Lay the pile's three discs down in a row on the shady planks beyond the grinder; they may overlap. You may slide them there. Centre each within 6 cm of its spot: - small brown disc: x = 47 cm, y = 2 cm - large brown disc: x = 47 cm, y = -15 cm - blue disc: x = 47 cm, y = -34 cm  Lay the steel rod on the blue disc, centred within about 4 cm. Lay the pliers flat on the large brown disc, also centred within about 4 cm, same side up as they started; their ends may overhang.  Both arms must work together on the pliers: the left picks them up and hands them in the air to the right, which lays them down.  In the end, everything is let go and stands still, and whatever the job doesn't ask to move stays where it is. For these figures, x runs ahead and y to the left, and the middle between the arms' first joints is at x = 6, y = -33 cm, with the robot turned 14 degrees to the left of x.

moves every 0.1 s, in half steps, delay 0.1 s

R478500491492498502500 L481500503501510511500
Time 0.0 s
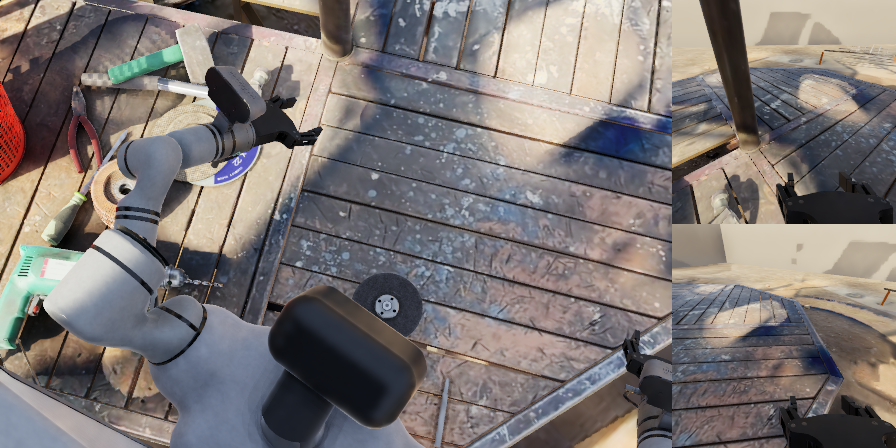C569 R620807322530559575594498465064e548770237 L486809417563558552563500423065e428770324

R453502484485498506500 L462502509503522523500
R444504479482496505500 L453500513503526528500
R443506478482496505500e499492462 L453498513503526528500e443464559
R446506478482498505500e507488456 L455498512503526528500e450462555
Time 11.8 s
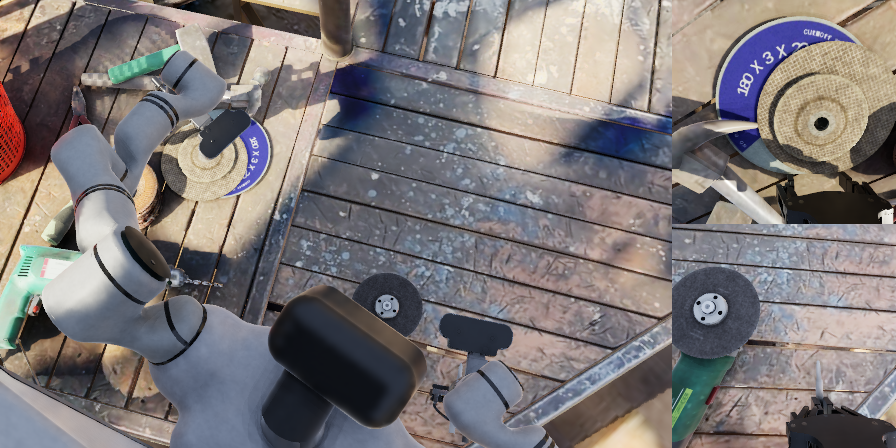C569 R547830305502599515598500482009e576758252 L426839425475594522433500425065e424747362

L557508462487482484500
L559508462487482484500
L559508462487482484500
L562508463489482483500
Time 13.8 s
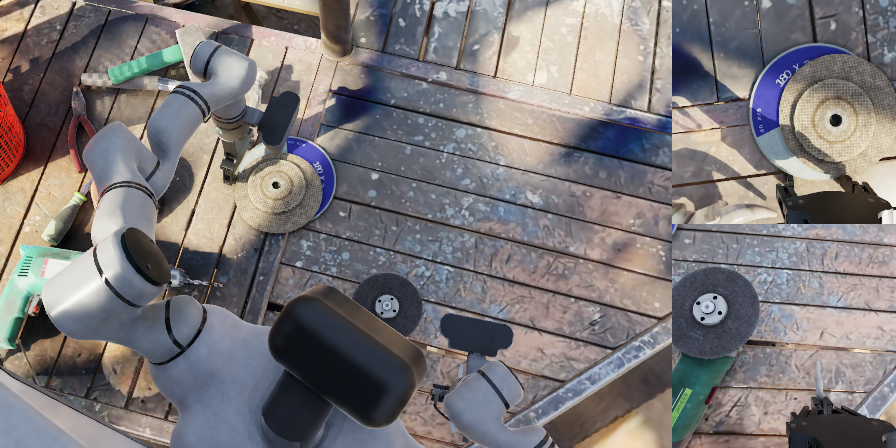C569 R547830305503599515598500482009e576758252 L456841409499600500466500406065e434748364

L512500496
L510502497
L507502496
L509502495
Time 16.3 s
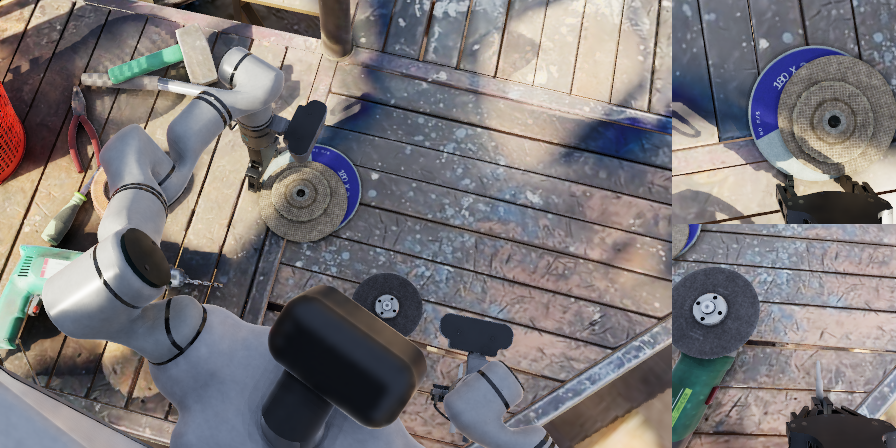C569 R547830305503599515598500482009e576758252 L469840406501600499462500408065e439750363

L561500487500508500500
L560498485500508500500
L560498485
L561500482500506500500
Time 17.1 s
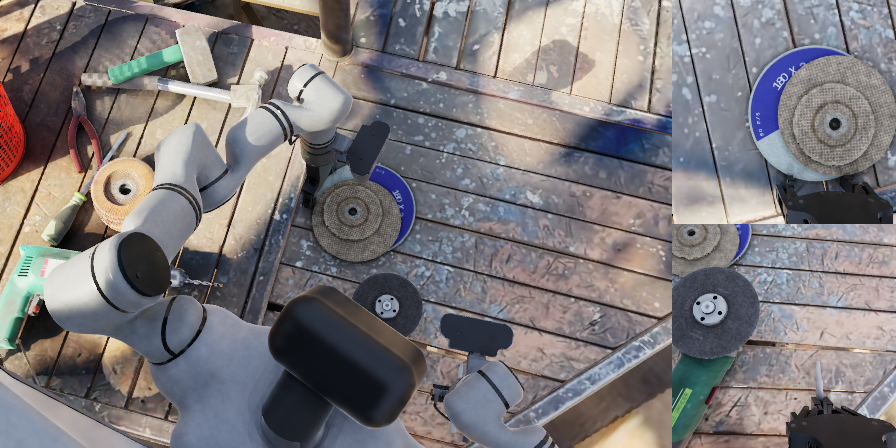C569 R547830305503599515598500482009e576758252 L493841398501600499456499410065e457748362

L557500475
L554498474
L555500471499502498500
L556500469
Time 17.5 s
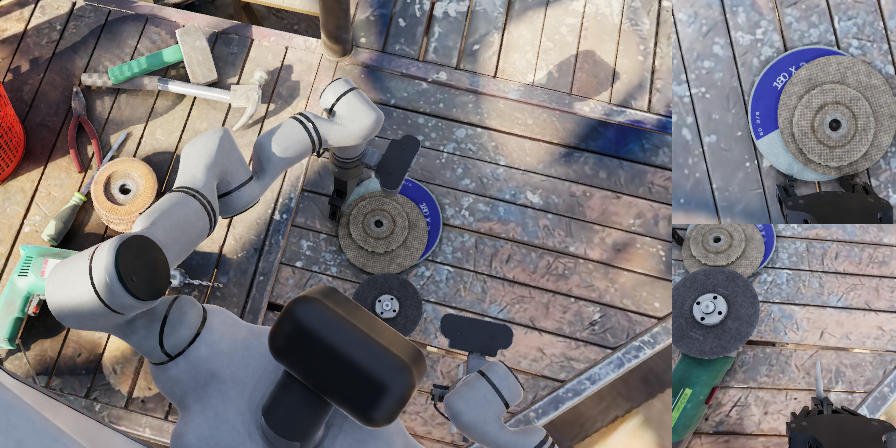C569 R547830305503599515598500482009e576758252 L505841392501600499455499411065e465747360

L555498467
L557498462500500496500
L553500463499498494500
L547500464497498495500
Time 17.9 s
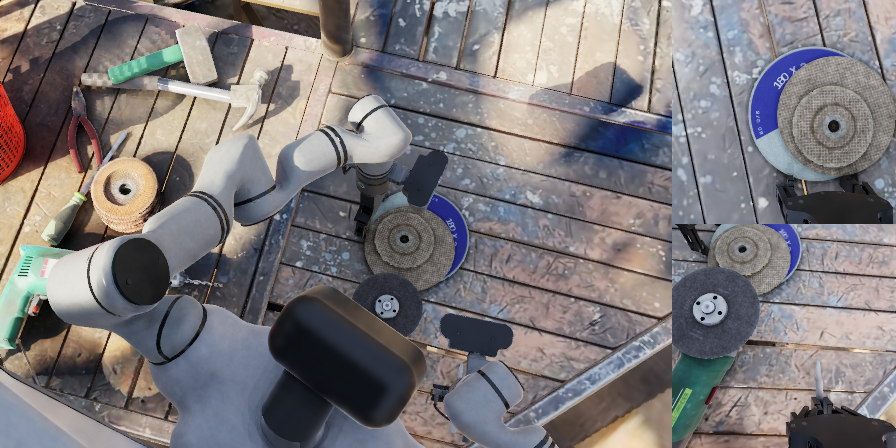C569 R547830305503599515598500482009e576758252 L516841385503600498456500410065e472746357

L548500462497498495500
L548500457497498495500
L544500459497496495500
L542500460497496495500
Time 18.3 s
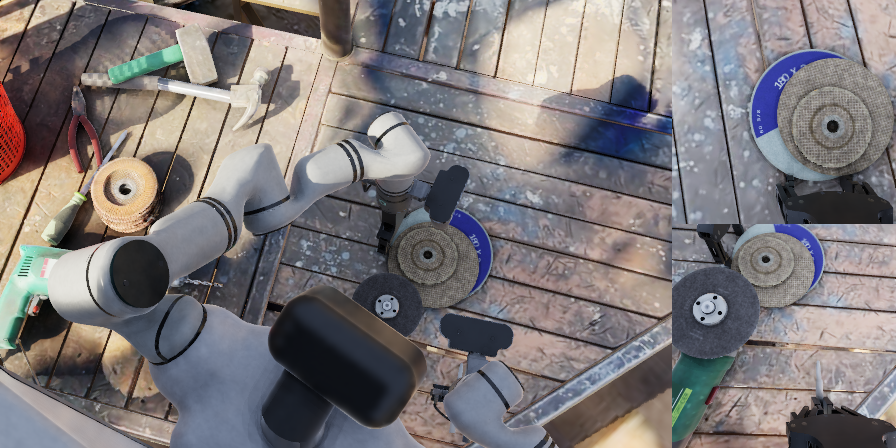C569 R547830305503599515598500482009e576758252 L525841377507600497458500409065e476746354

L542500460496498493500
L542500460496498493500
L543500457496494493500
L543500457496494493500
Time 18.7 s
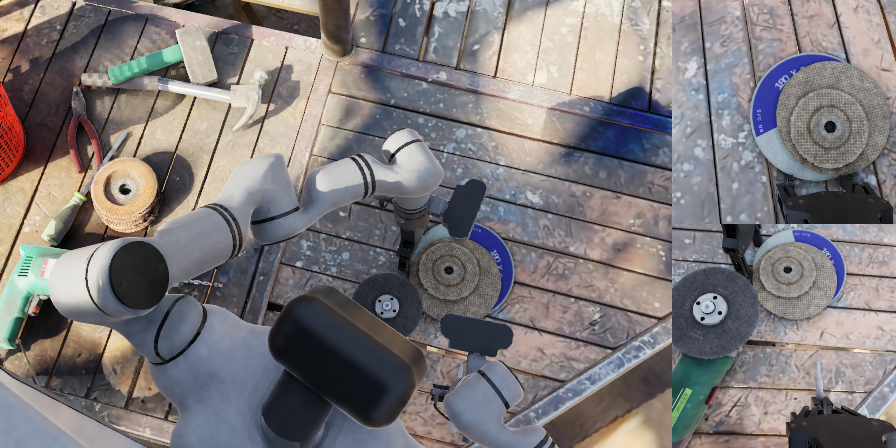C569 R547830305503599515598500482009e576758252 L534840369512599495461500408066e479746351

L500500500500500500500
L500500500500500500500
L495506507
L495502507
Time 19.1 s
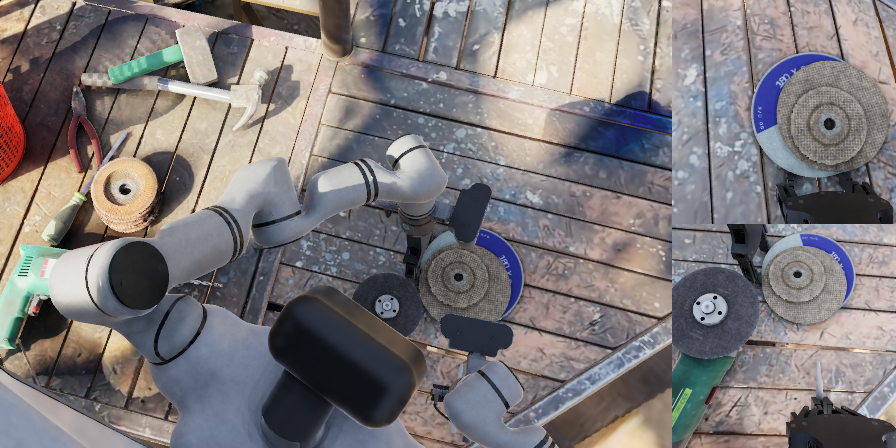C569 R547830305503599515598500482009e576758252 L536840367513599494463499407065e479746350

L491500509
L493500508
L494502510
L494502510
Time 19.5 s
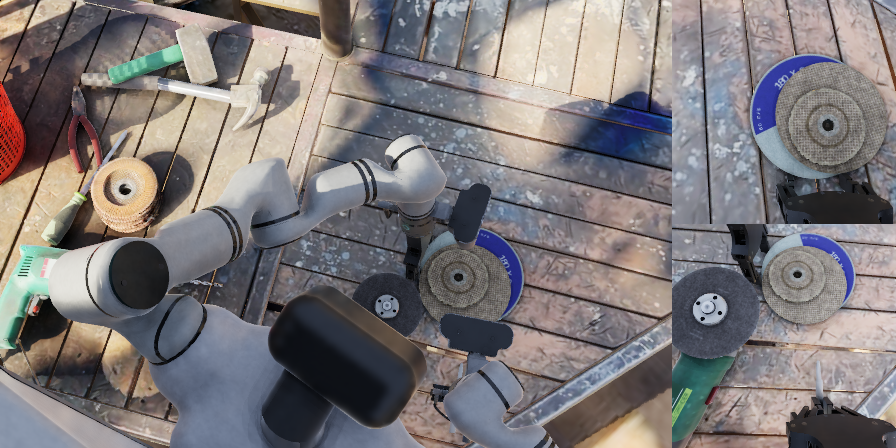C569 R547830305503599515598500482009e576758252 L536840367513599493463499407065e479747350

L494500510
L494500510
L494498510
L494496510504498500500
L505498502
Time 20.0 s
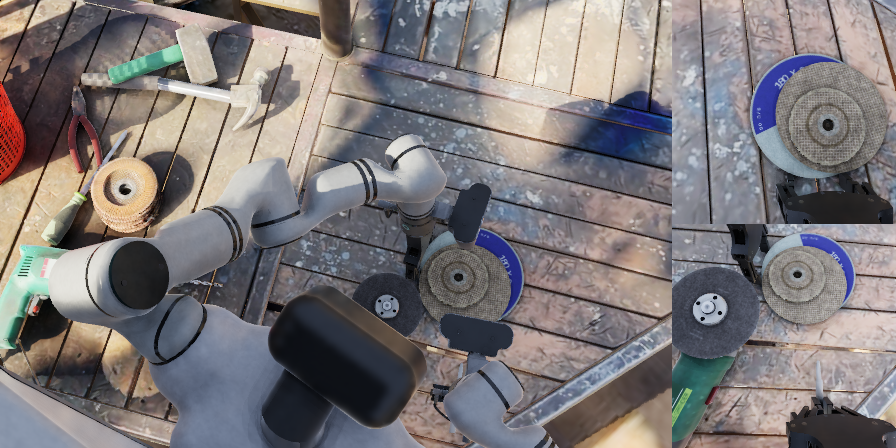C569 R547830305503599515598500482009e576758252 L536840367514599494464499407065e479747350

L513502491502500499500
L525502483498502496500
L535502475497500495500
L528474481496500493500
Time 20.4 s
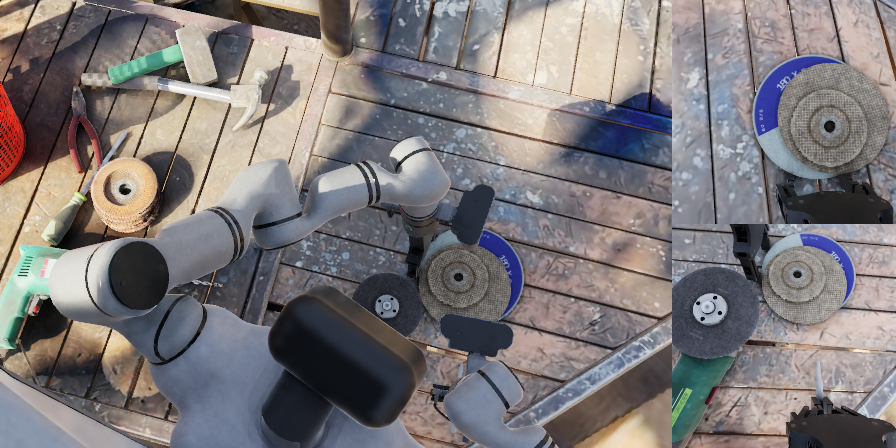C569 R547830305503599515598500482009e576758252 L536839367513599495463501407065e480746349

L500500500500500500500
L500500500500500500500
L493500504
L504496503
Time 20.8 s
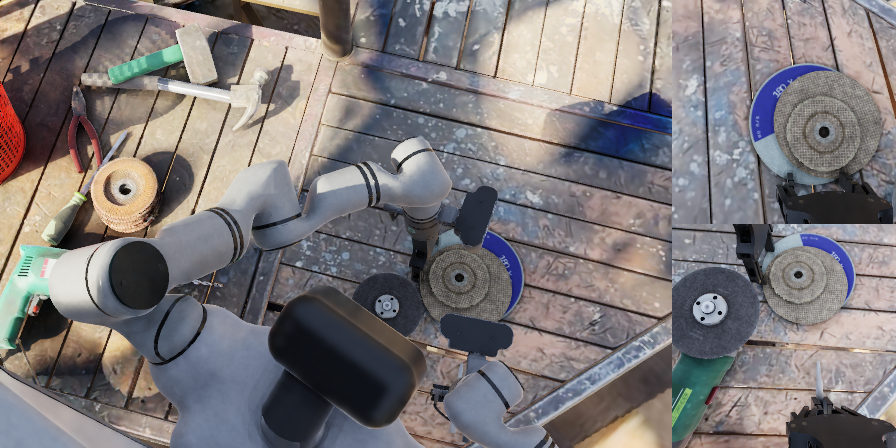C569 R547830305503599515598500482009e576758252 L538838365515599494464500407065e480747349

L494502505
L494502505
L494488510501486502460
L494474514502474499460
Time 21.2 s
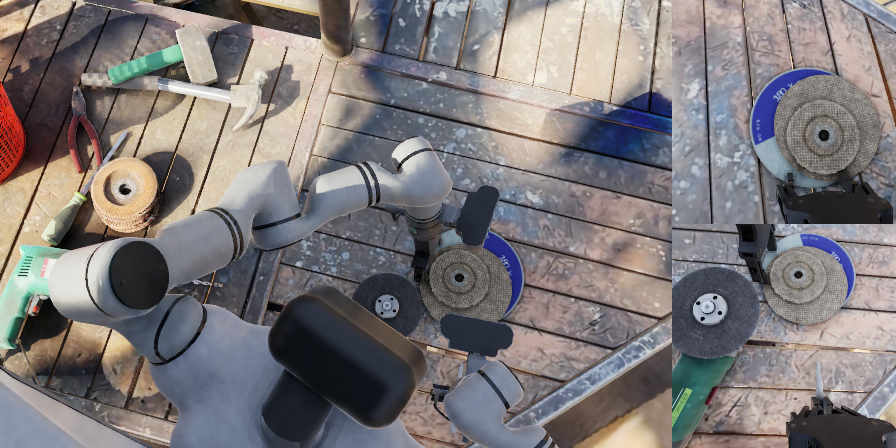C569 R547830305503599515598500482009e576758252 L539837364515599494466499406059e479747349

L493478522504470498460
L488488524503466501466
L491492525503466501478
L494494523504466498494e483500515
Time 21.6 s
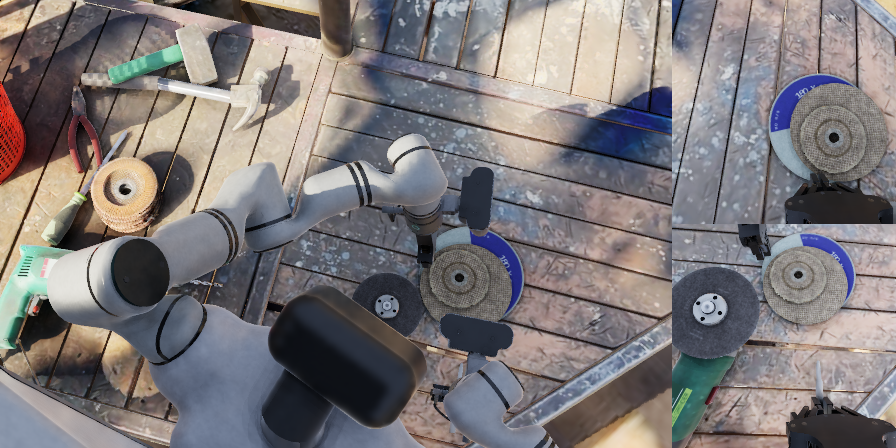C569 R547830305503599515598500482009e576758252 L539832367518598498489500401003e476749350

L492498524502466499500e484498517
L493498531502466499500
L496500531504464498500
L497504529504466498500
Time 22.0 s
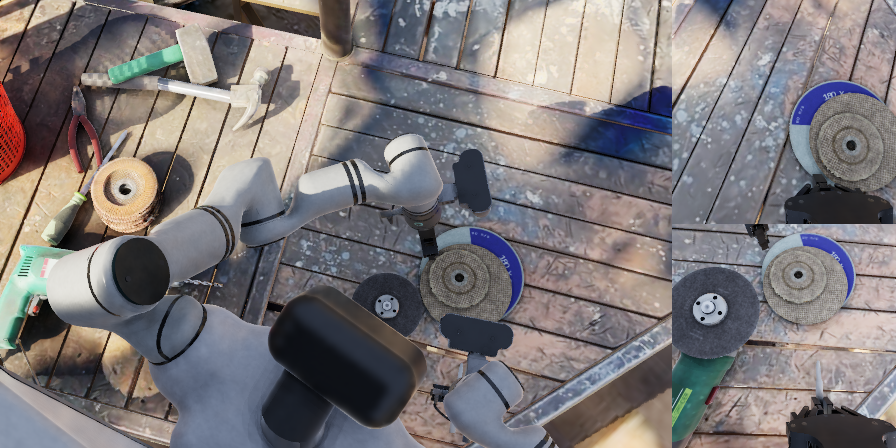C569 R547830305503599515598500482009e576758252 L539832371519598503516500401000e474750351

L497506524504466498500
L497508524503466501500e500492509
L498510522502466499500e502488512
L500508530504466498500
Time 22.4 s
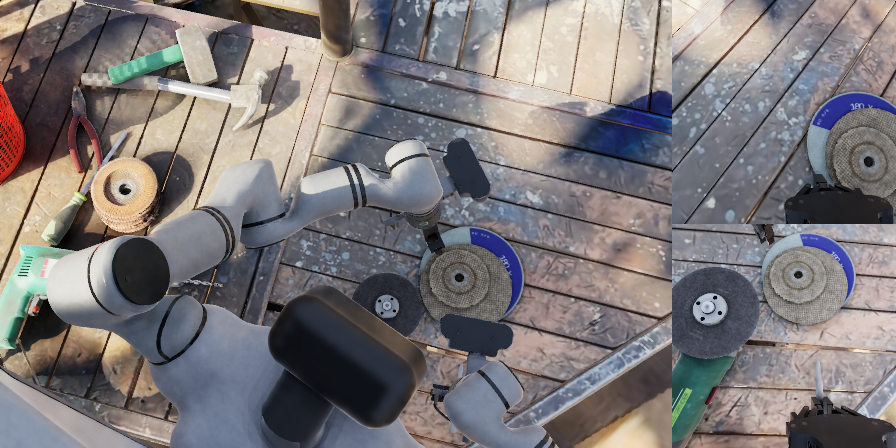C569 R547830305503599515598500482009e576758252 L539833374519598509542500409000e474750351

L498512526504466498500
L499514521504466500500
L501514515504466500500
L503514514504466498500
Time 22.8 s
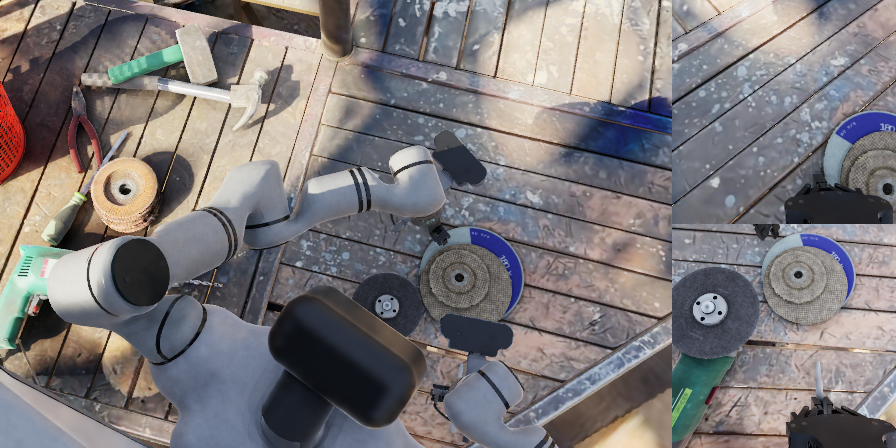C569 R547830305503599515598500482009e576758252 L539836378517597515564500424000e476749350

L502518512502470499500e515488499
L499520512502472499500e520484499
L502514512504484498500
L500514509
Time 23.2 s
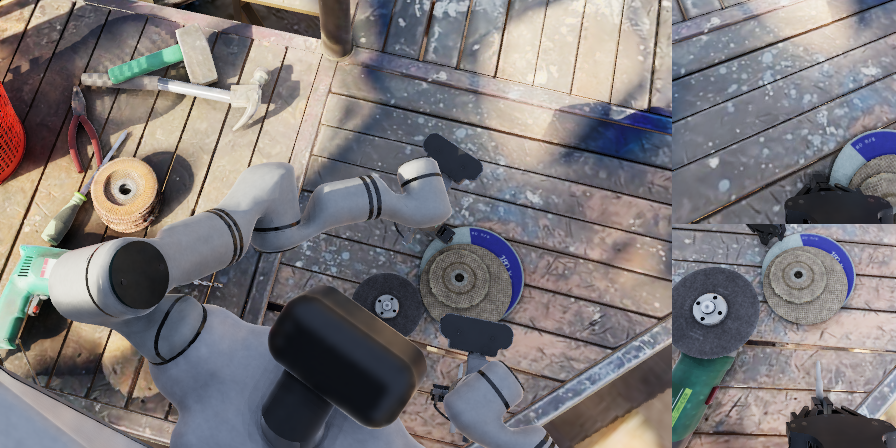C569 R547830305503599515598500482009e576758252 L540840379515597519580499440000e479747348

L498508505
L498502505
L504500500
L509498495
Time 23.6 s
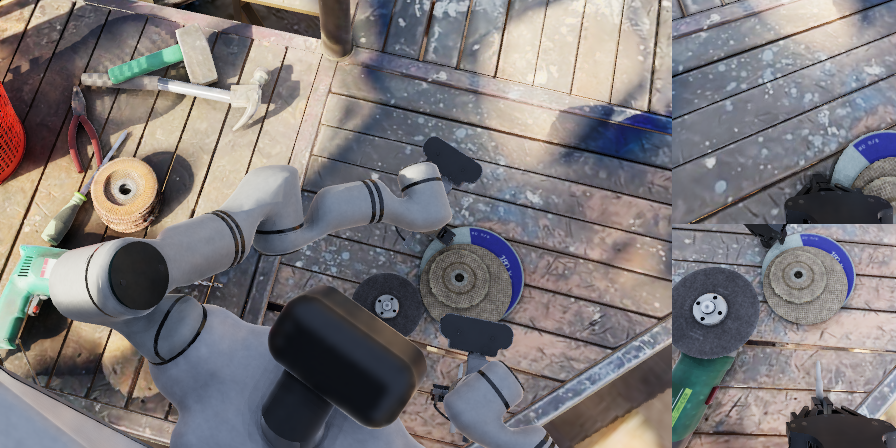C569 R547830305503599515598500482009e576758252 L541841378515597519580500440000e481747347

L511498494504500500500
L504498500
L504500498e501492506
L506500495e504492507
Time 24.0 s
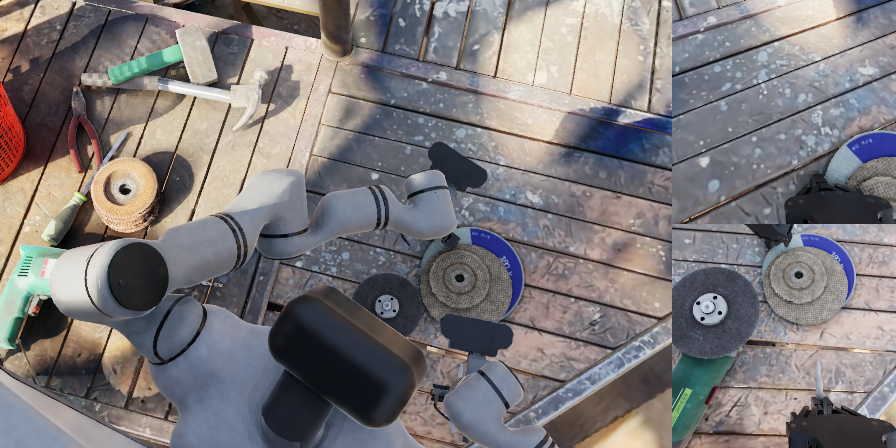C569 R547830305503599515598500482009e576758252 L542841377515597521580501440000e482747346

L511498494
L512498496504500498500
L507498496e497500504
hold
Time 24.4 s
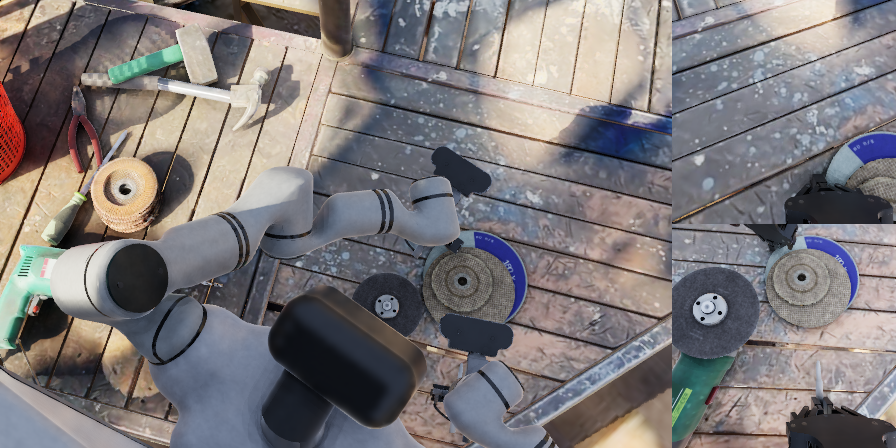C569 R547830305503599515598500482009e576758252 L544841375515596522580501441000e483745346

hold
L500500504
L500500504
L500498504
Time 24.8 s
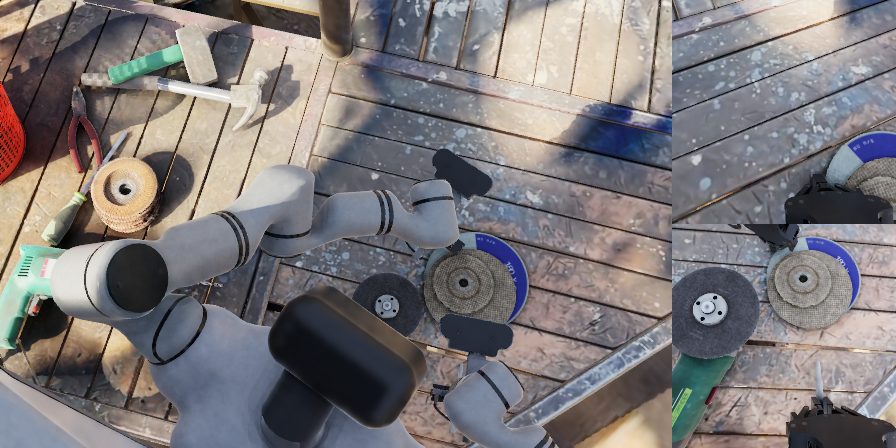C569 R547830305503599515598500482009e576758252 L544841375515596522580501440000e483745347

L500498504
L498498505
L500498504
L498498505
L498498505
L498500505
L498500505
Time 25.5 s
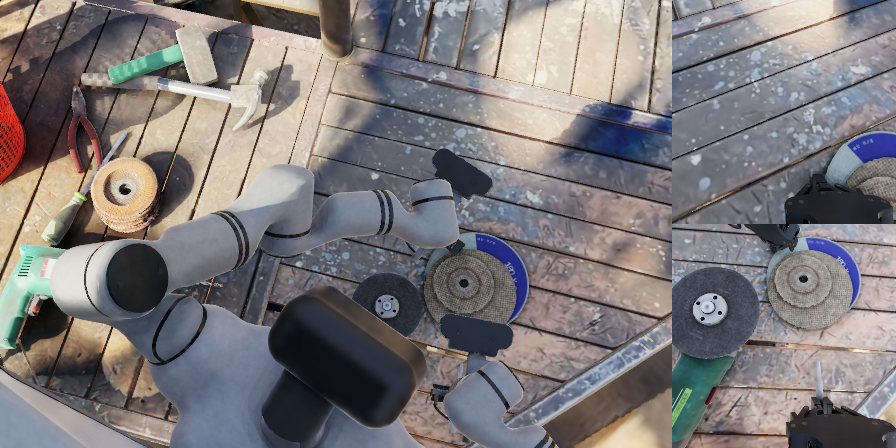C569 R547830305503599515598500482009e576758252 L544841375516596522580500440000e483745346

L498500505
R530498505 L507498496
R559498510 L514498488504500498500
R553500506 L516498487e501500497
R550498506 L507500492
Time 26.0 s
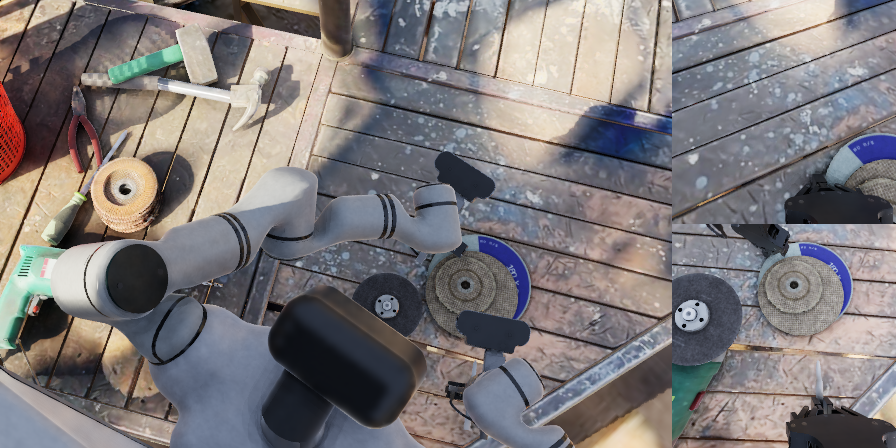C569 R554830306502599515598500482009e579755250 L546841374516596523581501441000e484745346

R560498512
R552498509
R549498508 L505476493501512497500
R560498512 L510452484503522496500
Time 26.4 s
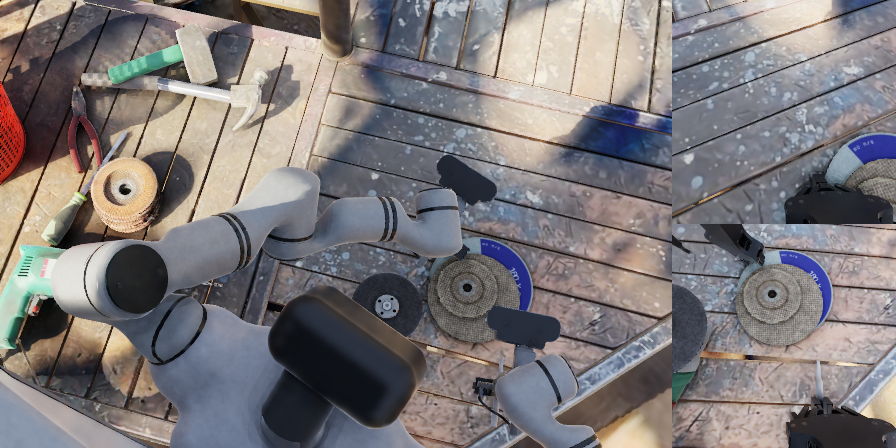C569 R564830308502599514598500482009e583751248 L547840372517596522579500439000e484745346

R554496508 L501464497504514498500e480490535
R549496508 L500480496504518500500e486486530
R560498512e510488497 L515476481504528495500
R552498509e506492499 L513482482503520496500
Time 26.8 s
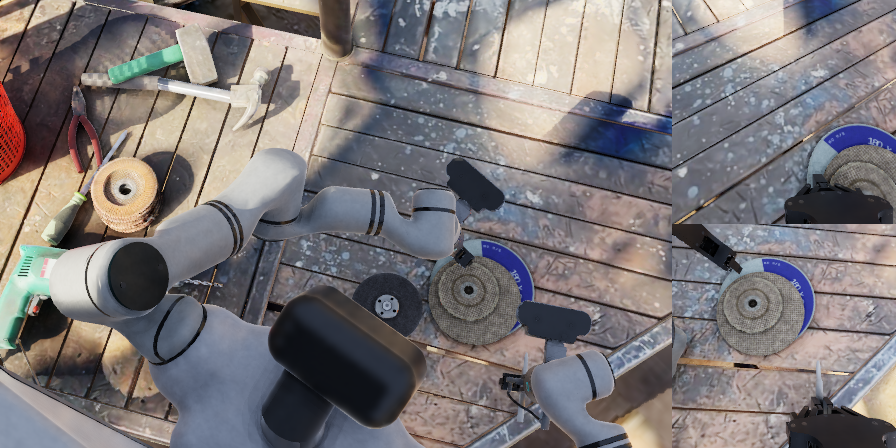C569 R575829310502599514599500483009e586748247 L550833367523595520568499427000e479744352

R547498507 L508492485504520498500
R560498512 L516490474503528496500
R551496512 L514492479503520496500
R548496509 L513494482504520498500e501486511
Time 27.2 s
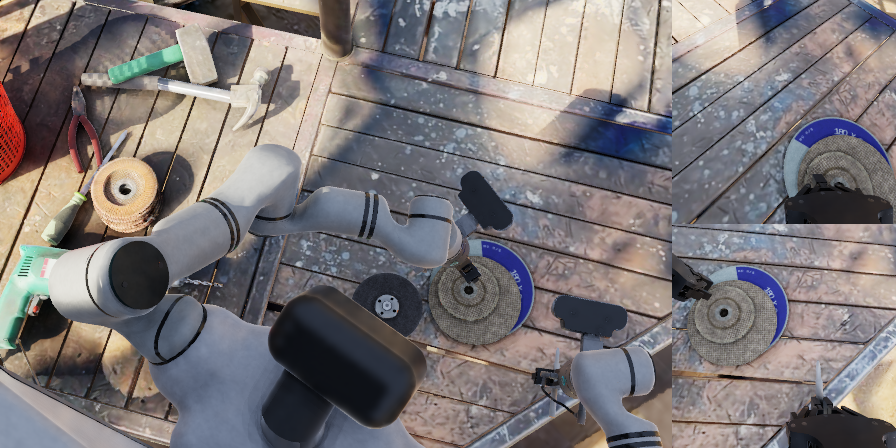C569 R587829312503599514598500482009e588745248 L553831360529594516554497416000e478744353

R560496512 L517496473504530495500e502484512
R551496512 L518492479503522496500
R547496512 L515496481503520496500
R559496514 L521496471504528495500
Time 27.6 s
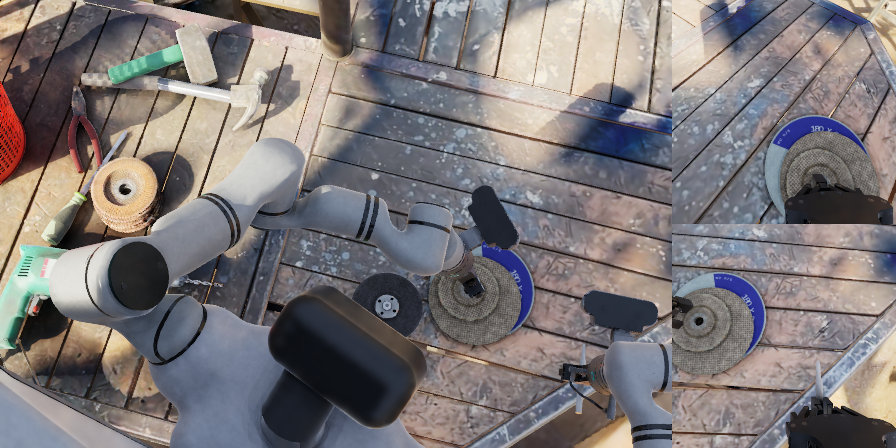C569 R597829313502599514598500483009e590742249 L556830354534593512538497408000e478743355

R551494512 L515498477503520496500
R517496507 L517500473503522496500
R500498504 L524502463504532495500
L528504454503536494500e514488497
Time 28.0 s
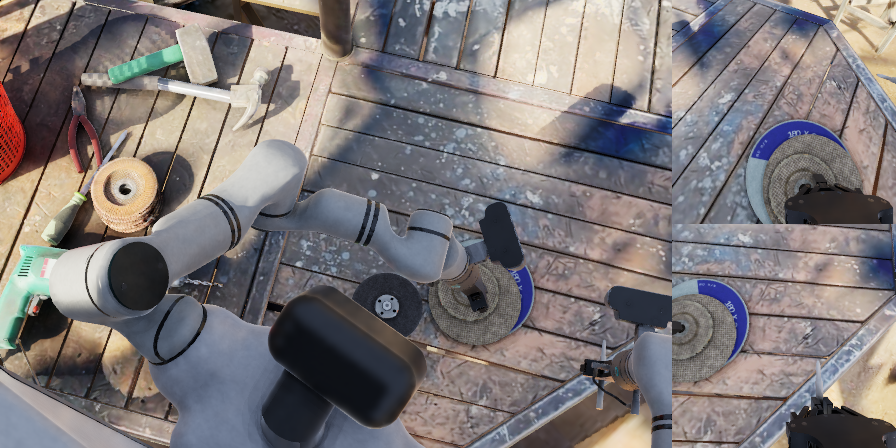C569 R604828314502599514598500482009e591740251 L560830347539592506520498402000e479743354

L527504457503536494500e516486496
L529506460503534494500
L526512459502530495500
L515508472501518497500
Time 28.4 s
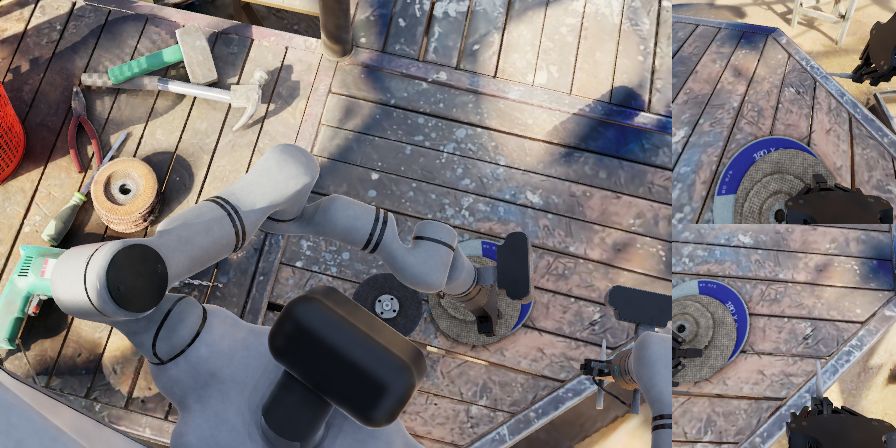C569 R604828315503599514598500482009e591740252 L566831337543590496493500400000e481741352

L511514483
L512522485
L512520480e522496477
L511516486e520490483
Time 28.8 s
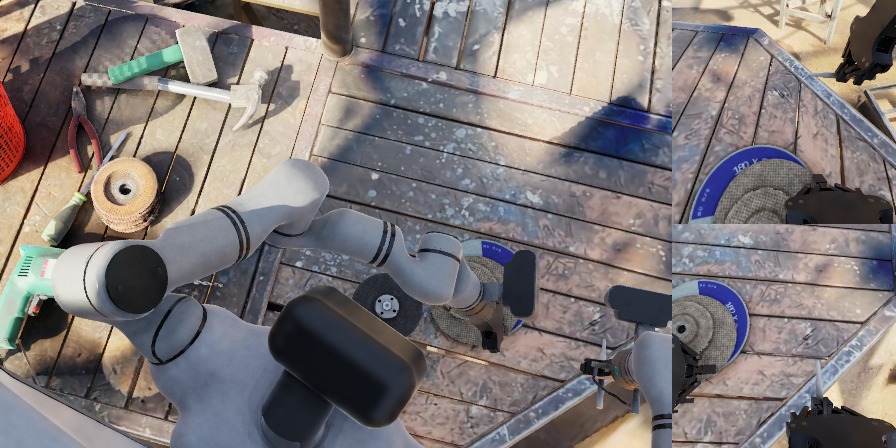C569 R604828315502599515598500482009e591740252 L568835332543590494488499401000e484743348

L510510493
L506510495
L506510495
L504506498
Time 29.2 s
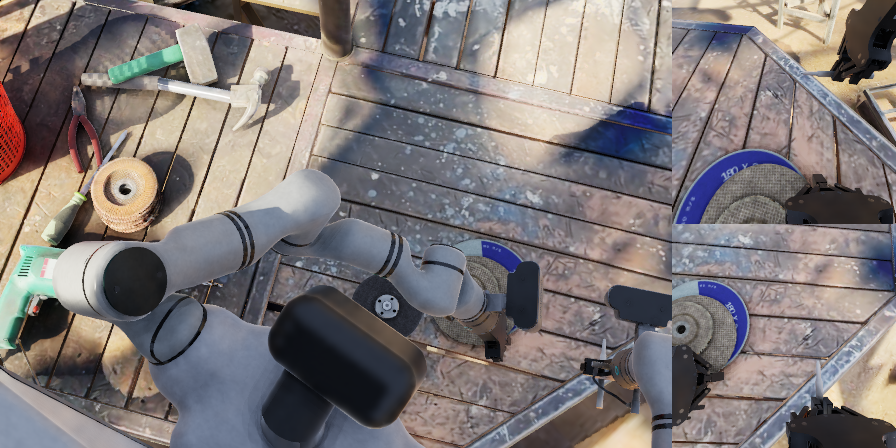C569 R604828315502599515598500482009e591740252 L569837329543590494488499401000e487742345

L503506501
L503512505e510492493
L502512504e512492492
L505504504
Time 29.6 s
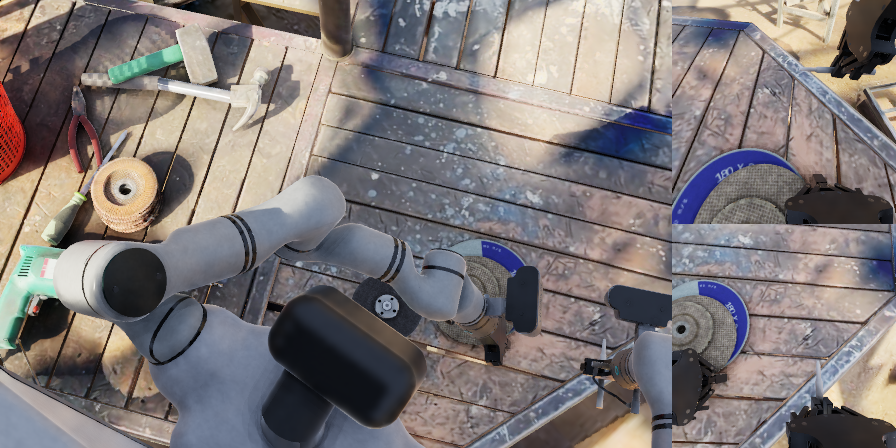C569 R604828315502599515598500482009e591740252 L570839328543590494488499401000e488742344

L503502505
L501500506
L501498506
L501498506
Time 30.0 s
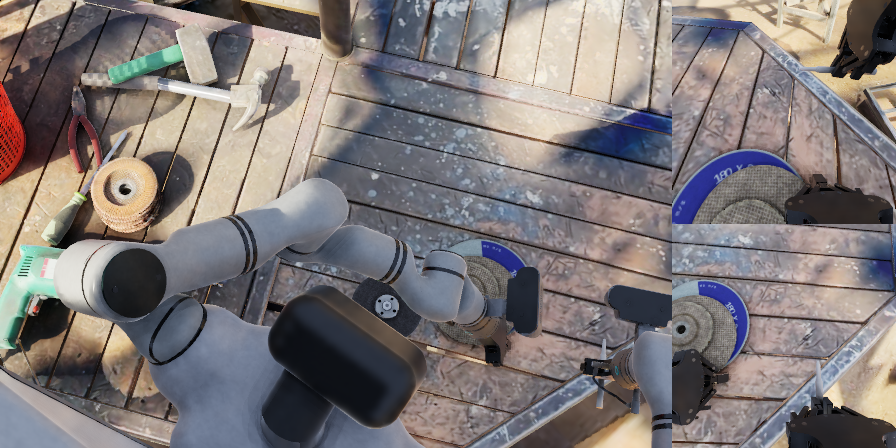C569 R604828315502599515598500482009e591740252 L570840328543590494488499401000e489741343

L502500508
L500500509
L501500506
L501500506
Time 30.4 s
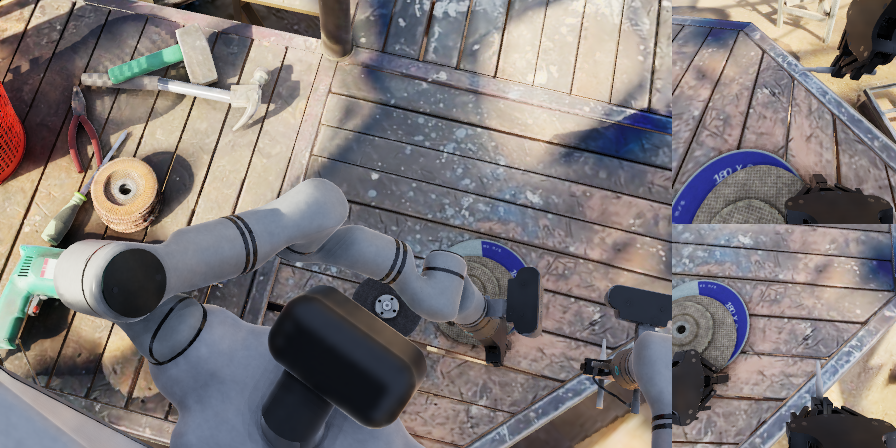C569 R604828315502599515598500482009e591740252 L570840328544590494488499401000e489741343

L500500509
L500500509
L500500509
L500500509
L500500509
L501500506
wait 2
